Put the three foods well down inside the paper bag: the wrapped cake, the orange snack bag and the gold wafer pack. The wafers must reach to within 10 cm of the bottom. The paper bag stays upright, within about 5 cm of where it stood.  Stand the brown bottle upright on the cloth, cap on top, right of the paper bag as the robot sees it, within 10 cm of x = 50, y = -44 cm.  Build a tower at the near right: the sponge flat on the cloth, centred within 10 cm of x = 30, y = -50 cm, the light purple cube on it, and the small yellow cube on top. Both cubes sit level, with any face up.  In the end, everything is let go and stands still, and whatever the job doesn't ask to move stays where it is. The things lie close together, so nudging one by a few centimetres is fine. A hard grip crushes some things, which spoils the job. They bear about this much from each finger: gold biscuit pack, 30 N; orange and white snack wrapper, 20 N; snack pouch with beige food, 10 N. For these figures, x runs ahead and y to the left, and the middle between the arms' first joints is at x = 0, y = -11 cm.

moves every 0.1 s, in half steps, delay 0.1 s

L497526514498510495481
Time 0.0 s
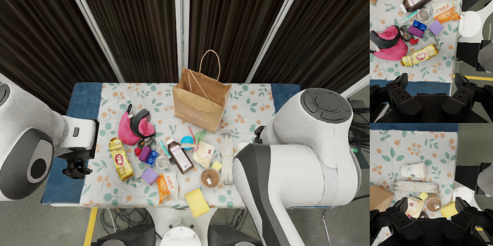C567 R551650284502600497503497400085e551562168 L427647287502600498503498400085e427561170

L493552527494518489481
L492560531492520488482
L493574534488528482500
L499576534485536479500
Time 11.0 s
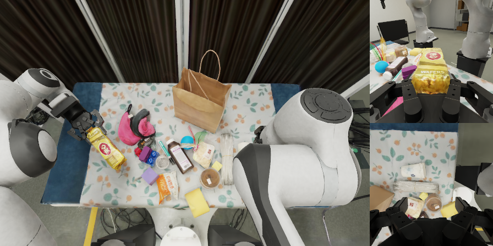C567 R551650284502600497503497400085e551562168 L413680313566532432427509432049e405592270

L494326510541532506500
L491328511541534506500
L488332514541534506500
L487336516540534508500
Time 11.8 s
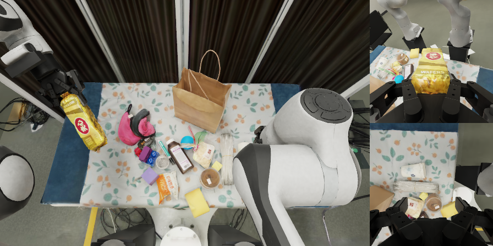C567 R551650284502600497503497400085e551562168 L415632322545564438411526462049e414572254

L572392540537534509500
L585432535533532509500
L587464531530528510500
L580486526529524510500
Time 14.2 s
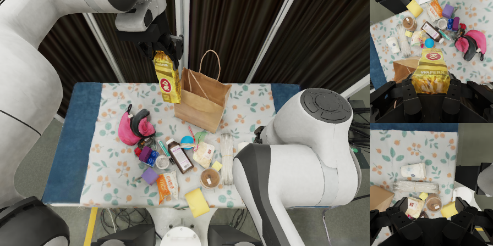C567 R551650284502600497503497400085e551562168 L485618347515598484406519528049e437565245

L548496520520512508500
L554498522518512508500
L558500528516510509500
L563500537516508509500
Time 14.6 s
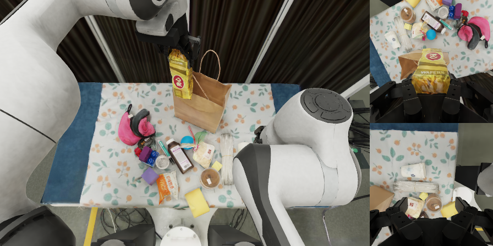C567 R551650284502600497503497400085e551562168 L496618348513599493408515537049e440565244

L556498536514506508500
L551498538511504505500
L543500537509502504500
L532498537507502505500
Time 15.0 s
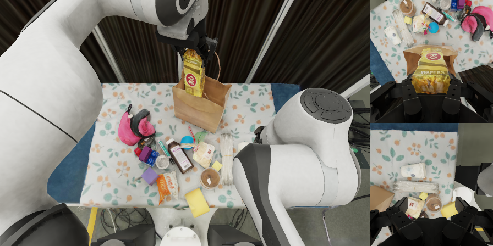C567 R551650284502600497503497400085e551562168 L506619350511599497409511541049e443567247

L527498535507500505500
L522496531507500505500
L517494527505500504500
L513494525505500504500
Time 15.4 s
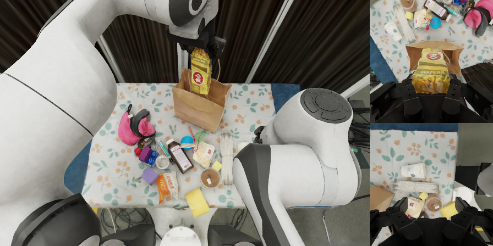C567 R551650284502600497503497400085e551562168 L511620353511599499410511542049e445570250

L512492524505500504500
L511492522505500504500
L511494522504500506500
L506492518504498506500
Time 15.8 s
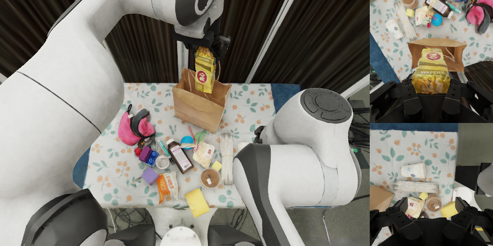C567 R551650284502600497503497400085e551562168 L514621354512599500410511542049e447572251

L500492515504498506500
L495490513
L490490513
L488490513
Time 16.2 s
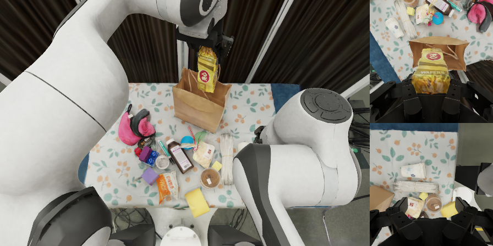C567 R551650284502600497503497400085e551562168 L516621355511599500410510542049e448573252

L488490513
L492492510
L496494505
hold
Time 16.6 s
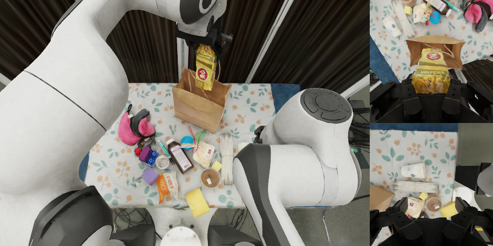C567 R551650284502600497503497400085e551562168 L514620356509600502409508542049e448573253

hold
hold
hold
hold
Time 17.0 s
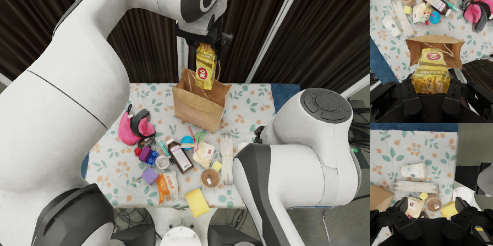C567 R551650284502600497503497400085e551562168 L515620356509600502409507542049e448574254

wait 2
L502530496497502497500
L505558493496504494500
L508566492496504494500
L510582491495506491500
L512590487496506490500
L512574487496506488500
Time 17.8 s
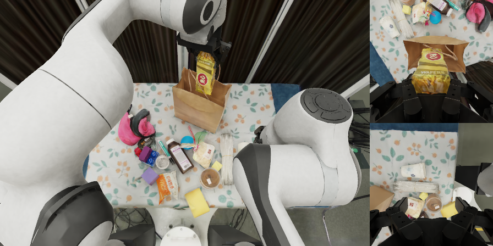C567 R551650284502600497503497400085e551562168 L515629356509600500410508542049e448574254

L511578485495506485500
L509582484493506484500
L506568485495504485500
L506576485493504484500
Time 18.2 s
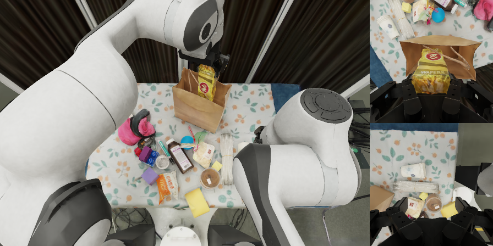C567 R551650284502600497503497400085e551562168 L517641356512599498411512543049e447574254

L506582485493504484500
L507570488493502484500
L506578490493502484500
L506582490493502484500
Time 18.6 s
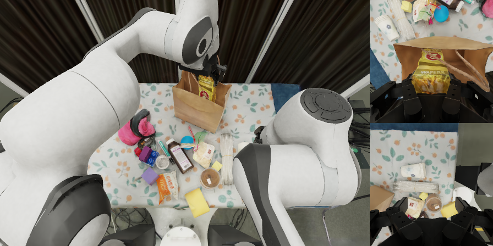C567 R551650284502600497503497400085e551562168 L518652354516599495411517543049e446575256

L506570492493502484500
L504576491493500484500
L504582491492500482500
L503568493494500482500
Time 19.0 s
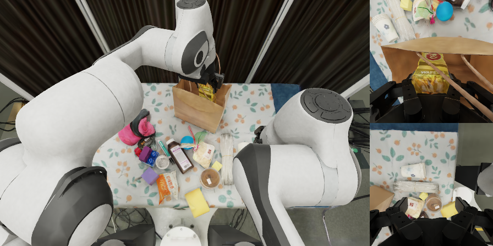C567 R551650284502600497503497400085e551562168 L518663354520598491412522543049e446577258

L502574494492500482500
L502572496492500484500
L502568496493500484500
L502550496495498487500
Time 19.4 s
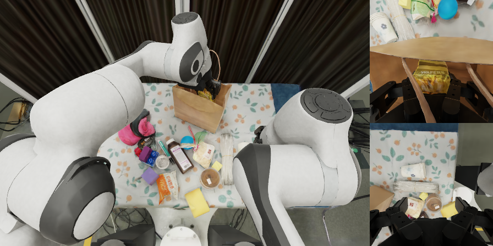C567 R551650284502600497503497400085e551562168 L518674353524596487413528542049e445580261

L502542496496498488500
L502534496496498488500
L502530496496500488500
L500528496496500488500
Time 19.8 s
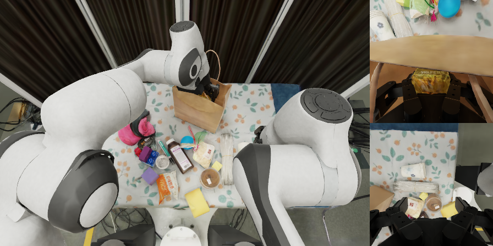C567 R551650284502600497503497400085e551562168 L519681353527595485414531540049e445583264

L499528497498500488500
L501526498498498488500
L501524498498498488500
L502524496498498488500
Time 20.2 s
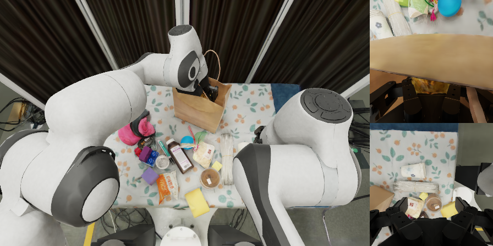C567 R551650284502600497503497400085e551562168 L518684353528594483414533540049e445584266

L500522496498498488500
L499516497499500491500
L499510497499500491500
L499506497501500492500
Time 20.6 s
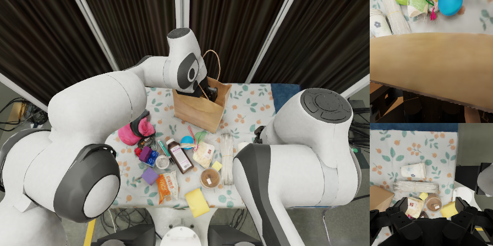C567 R551650284502600497503497400085e551562168 L519687353530594482415534539049e445585267

L501502498501498492500
L501502498501498492500
L499502497501498492500
L495504496
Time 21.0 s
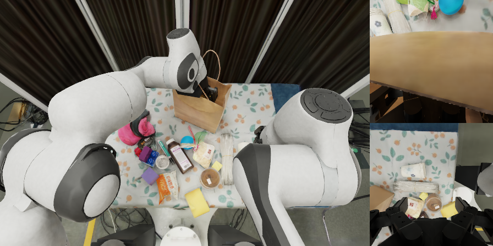C567 R551650284502600497503497400085e551562168 L519687353531593483415536539049e444586267

L493504495
L494500493
L498496495
L498492495
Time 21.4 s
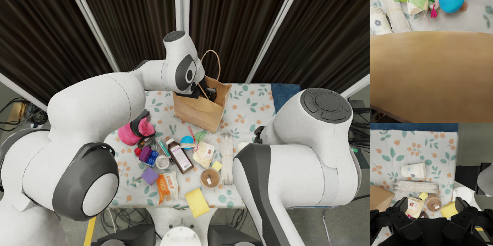C567 R551650284502600497503497400085e551562168 L519688354534593483416538538049e444585267

L498494495
L500494496
L499496497
hold
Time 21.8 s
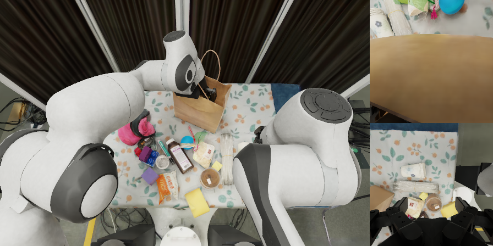C567 R551650284502600497503497400085e551562168 L518688353533593483416538539049e444585266

hold
hold
L501502503500500500531
L501502503500500500531
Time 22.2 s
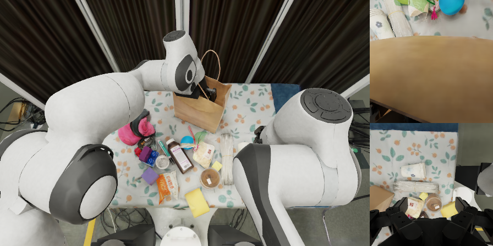C567 R551650284502600497503497400085e551562168 L518687353533593483416537539050e444584266

L501502503500500500530
L502502501500500500518
L502502501500500500506
hold
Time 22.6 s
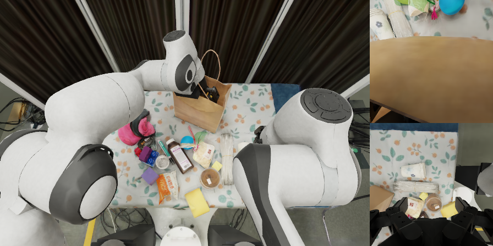C567 R551650284502600497503497400085e551562168 L518687353533593483416537539080e444584266

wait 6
L491502507505500513500
L480500511510500523500
L472500515517500533500
L469494518520500541500
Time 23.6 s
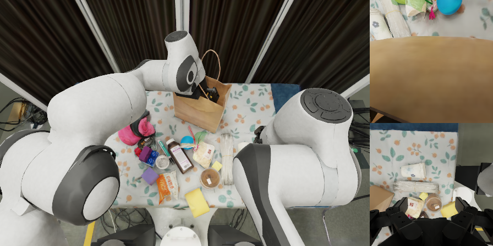C567 R551650284502600497503497400085e551562168 L517688353529594485415533540080e445584265

L469488518522498541500
L467484517521498543500
L465478518521498543500
L463474517521498543500
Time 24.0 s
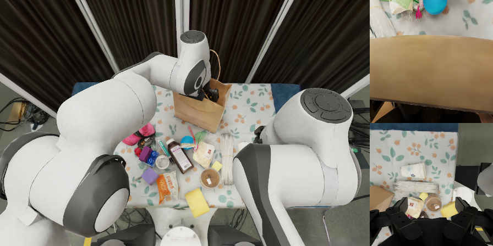C567 R551650284502600497503497400085e551562168 L514687355511599495411513543080e450583262

L469442513517498537500
L475412509511498531500
L481378505507498520500
L483358504504496510500
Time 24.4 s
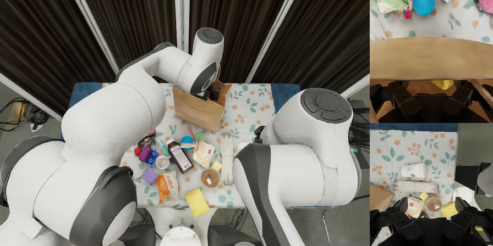C567 R551650284502600497503497400085e551562168 L513680356497600502410497544080e453580259

L483348504502496505500
L487350501499496502500
L495372511496496498500
L504396521493498495500
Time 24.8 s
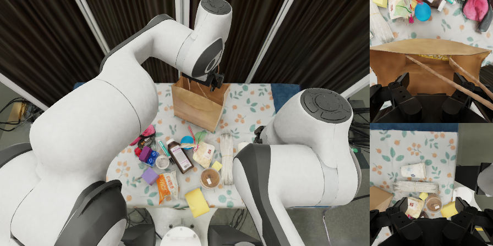C567 R551650284502600497503497400085e551562168 L512657357496600504410495543080e452576254

L510416532492500492500
L514428540490500492500
L513460538492500494500
L509486532493500497500
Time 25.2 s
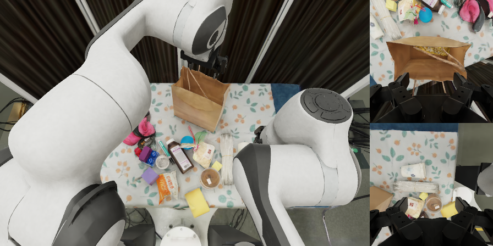C567 R551650284502600497503497400085e551562168 L513641359499600502410498543080e452576254

L506508522
L505516515
L501514509
L499508508
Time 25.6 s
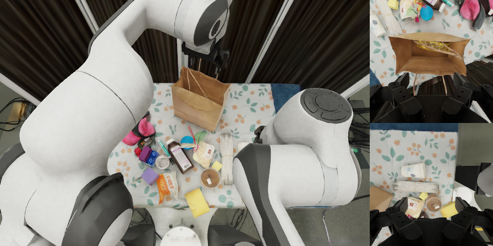C567 R551650284502600497503497400085e551562168 L514640361500600501410499543080e453579257

L497504507
L497500507
L498500506
hold
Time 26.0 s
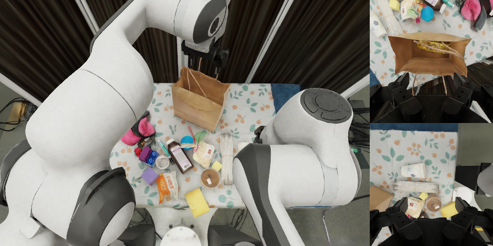C567 R551650284502600497503497400085e551562168 L514641362500600499409501542080e453581259

hold
hold
hold
hold
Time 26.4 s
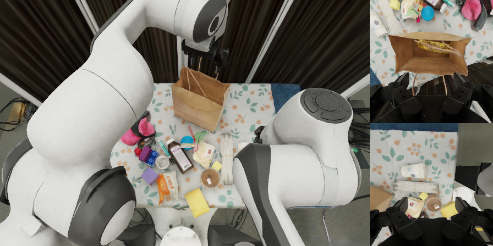C567 R551650284502600497503497400085e551562168 L514641362501600499410501543080e453581260

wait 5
R478516495500492500500 L469502485502498501500
R456532493500486500500 L444502473
R434548488500478500500 L419502460502494501500
R437544491501480503500 L422496459
R440542493501476503500 L415494450503492499500
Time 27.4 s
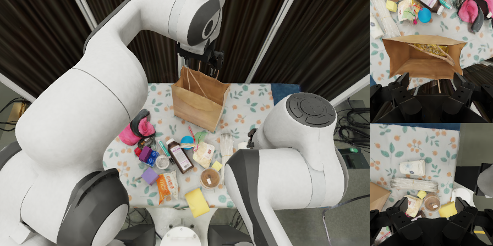C567 R547653282503600497509496400085e552562168 L509643361499600499409500541080e450578257

R448538496500472504500 L415494443503490499500
R448538496500468504500 L411498437502486496500
R455532499500474506500 L428500444502488496500
R453534498500474506500 L426500444500484494500
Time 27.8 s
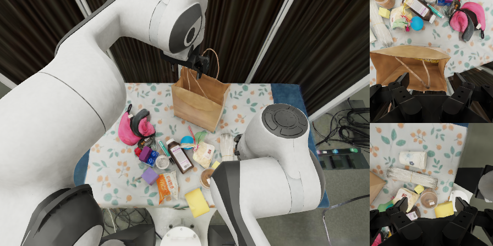C567 R541658281504600498522497403085e554562168 L497642356497600500407497538080e444570250

R451534499500472506500 L424500443501482492500
R447538498500468506500 L417500440501480492500
R453534498498474504500 L433500448501482492500
R453536498498472504500 L430498445501480492500
